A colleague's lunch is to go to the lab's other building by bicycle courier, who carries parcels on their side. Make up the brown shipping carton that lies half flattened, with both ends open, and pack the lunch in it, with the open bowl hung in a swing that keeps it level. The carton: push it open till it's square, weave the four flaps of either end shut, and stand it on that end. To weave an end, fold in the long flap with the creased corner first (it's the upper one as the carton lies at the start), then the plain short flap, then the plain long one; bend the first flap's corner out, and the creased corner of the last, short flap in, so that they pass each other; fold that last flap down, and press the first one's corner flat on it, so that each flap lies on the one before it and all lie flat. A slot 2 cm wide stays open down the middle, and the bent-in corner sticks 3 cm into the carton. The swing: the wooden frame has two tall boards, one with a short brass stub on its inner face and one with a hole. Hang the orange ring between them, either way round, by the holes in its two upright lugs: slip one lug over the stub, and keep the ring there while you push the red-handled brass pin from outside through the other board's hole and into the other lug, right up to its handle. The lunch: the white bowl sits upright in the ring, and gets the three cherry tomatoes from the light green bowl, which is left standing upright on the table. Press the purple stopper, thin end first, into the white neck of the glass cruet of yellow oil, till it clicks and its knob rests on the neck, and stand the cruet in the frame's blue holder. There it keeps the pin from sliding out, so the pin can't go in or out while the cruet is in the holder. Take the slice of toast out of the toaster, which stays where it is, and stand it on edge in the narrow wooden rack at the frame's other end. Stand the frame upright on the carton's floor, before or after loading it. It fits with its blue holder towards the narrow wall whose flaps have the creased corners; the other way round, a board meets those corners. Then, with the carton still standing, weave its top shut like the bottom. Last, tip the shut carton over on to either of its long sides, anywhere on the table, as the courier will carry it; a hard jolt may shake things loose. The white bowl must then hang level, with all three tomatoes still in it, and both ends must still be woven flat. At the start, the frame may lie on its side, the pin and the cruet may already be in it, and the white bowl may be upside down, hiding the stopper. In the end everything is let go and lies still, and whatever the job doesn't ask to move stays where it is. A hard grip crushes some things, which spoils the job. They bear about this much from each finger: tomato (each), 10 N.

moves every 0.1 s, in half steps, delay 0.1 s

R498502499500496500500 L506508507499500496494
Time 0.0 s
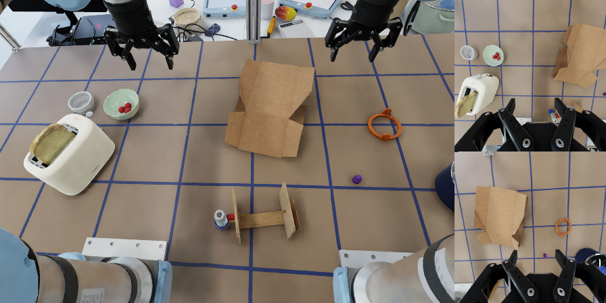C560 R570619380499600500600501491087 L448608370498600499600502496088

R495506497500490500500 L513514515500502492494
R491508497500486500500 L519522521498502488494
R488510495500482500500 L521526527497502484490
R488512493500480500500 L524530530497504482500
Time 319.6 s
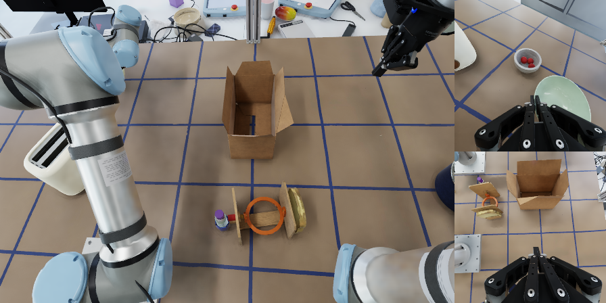C560 R582618367474597502508500600000 L369680436442581491460481590006

L501506502
L501506502
L500506500
L500506500
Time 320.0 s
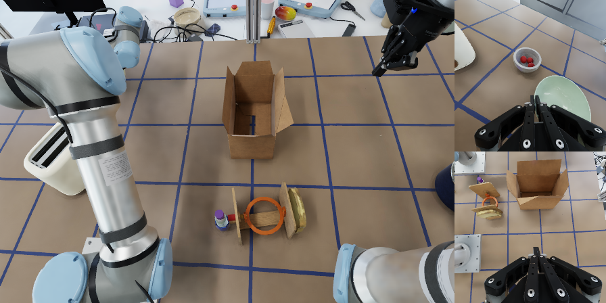C560 R582618367474597502508500600000 L369681436442581491460481590006

L500508500
L500508500
L500510500
L500508500
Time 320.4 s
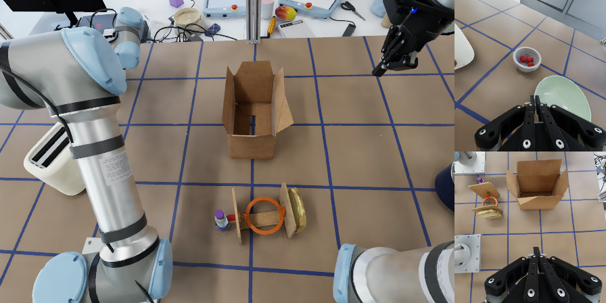C560 R582618367474597502508500600000 L369682436442581492461481590006

L502506499
hold
hold
hold
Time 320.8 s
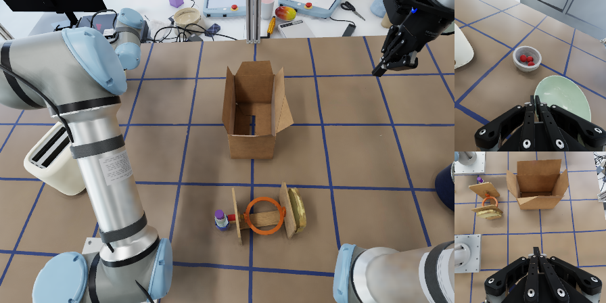C560 R582618367474597502508500600000 L369683436442581492461481590006

L499500498499500502524
L499500498499500502524
L499500498499500502524
L500500500500500500524
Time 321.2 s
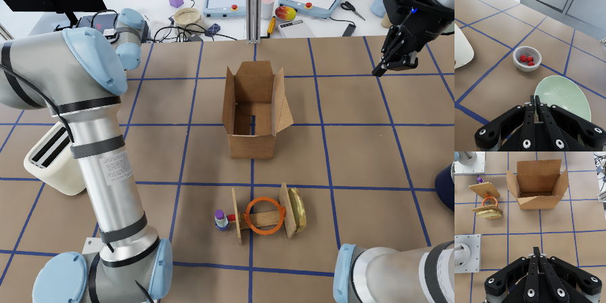C560 R582618367474597502508500600000 L369683436441580491461481590011

L500500500500500500519
hold
hold
hold
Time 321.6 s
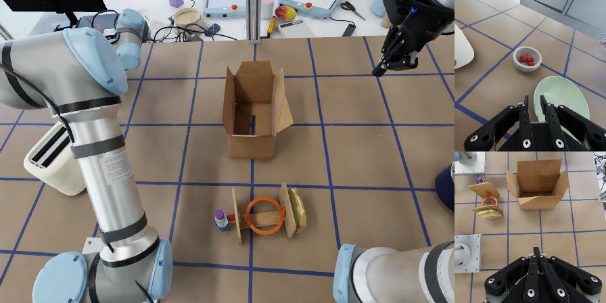C560 R582618367474597502508500600000 L369683436441580491461481590030

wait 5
L506490500
L513480502
L520470503
L526460505
L522466504
L520464504
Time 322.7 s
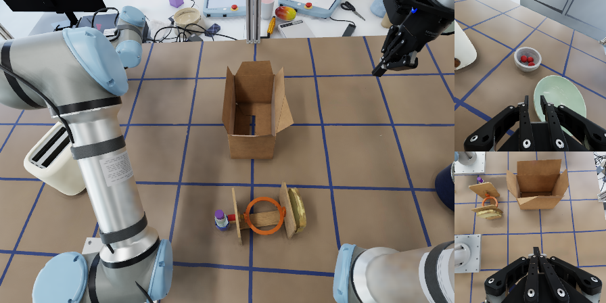C560 R582618367474597502508500600000 L371680436441580491461481590030

L516462504
L516456504
L516452504
L516450504
